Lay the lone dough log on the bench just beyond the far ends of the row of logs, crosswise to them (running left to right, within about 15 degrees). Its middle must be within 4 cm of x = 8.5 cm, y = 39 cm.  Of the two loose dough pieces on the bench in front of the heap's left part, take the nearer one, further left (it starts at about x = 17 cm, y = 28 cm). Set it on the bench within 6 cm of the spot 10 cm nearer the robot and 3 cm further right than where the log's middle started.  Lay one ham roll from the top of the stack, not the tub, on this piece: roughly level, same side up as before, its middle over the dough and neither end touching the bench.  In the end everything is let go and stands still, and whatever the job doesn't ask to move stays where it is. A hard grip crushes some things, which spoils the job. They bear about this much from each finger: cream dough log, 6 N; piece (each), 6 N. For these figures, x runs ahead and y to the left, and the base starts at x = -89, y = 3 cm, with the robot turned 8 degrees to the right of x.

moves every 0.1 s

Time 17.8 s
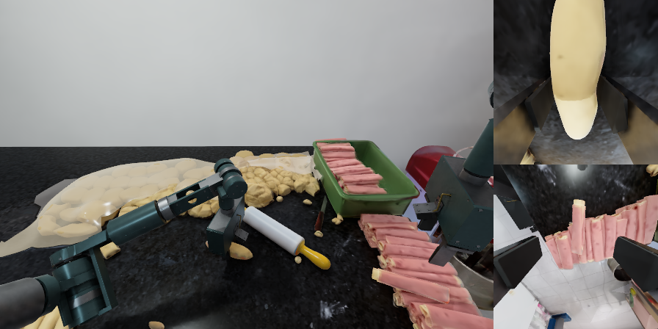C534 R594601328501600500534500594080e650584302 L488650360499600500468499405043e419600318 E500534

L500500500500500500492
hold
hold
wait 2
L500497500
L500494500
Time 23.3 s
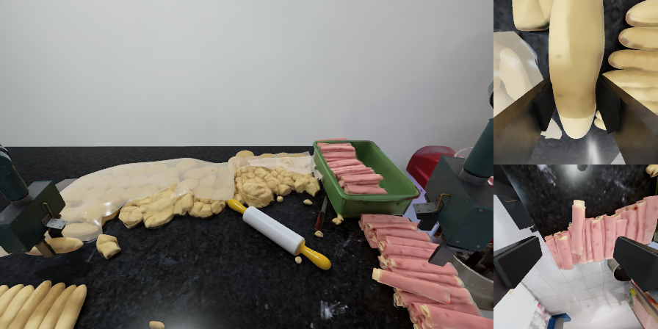C534 R594601328501600500534500594080e650584302 L375631349499600499510500401036e332589283 E500534

L498513499
L498514499
L498513499
L498513499
L498513499
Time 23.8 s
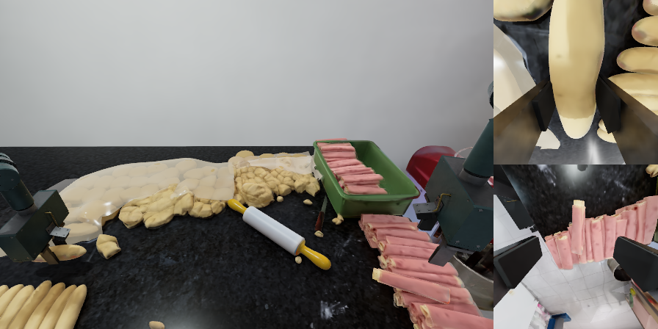C534 R594601328501600500534500594080e650584302 L375639348499600499510499401036e332592280 E500534

L499513499
L499513499
L500513499
L500513499
L500511499e498498497
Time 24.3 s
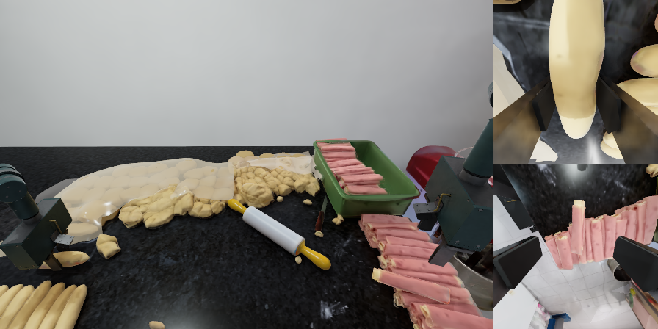C534 R594601328501600500534500594080e650584302 L374645348499600499510499401036e331594279 E500534

L500509499e498497498
L499507500
L500505500
L500502499500500501517
L500500500500500501517
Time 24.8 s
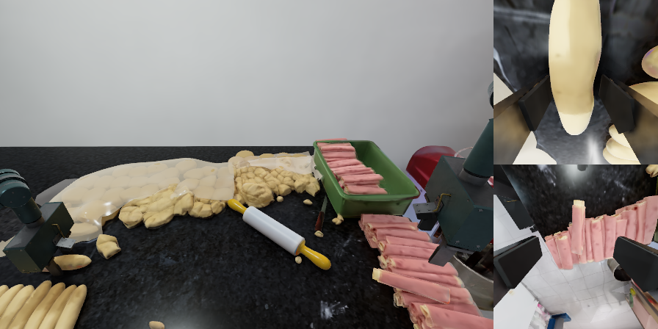C534 R594601328501600500534500594080e650584302 L374649348498600499510499400051e331594278 E500534

hold
hold
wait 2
L500496500
L500491500
L500488500
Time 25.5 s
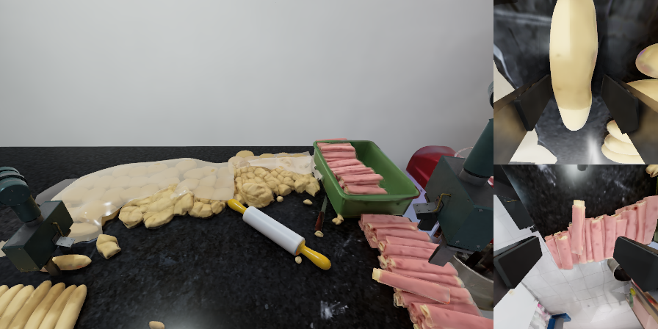C534 R594601328501600500534500594080e650584302 L374647348498600499510499400053e331593279 E500534

L500488500
L500487501
L500487501
L500487501500500500513
L500487501500500500513
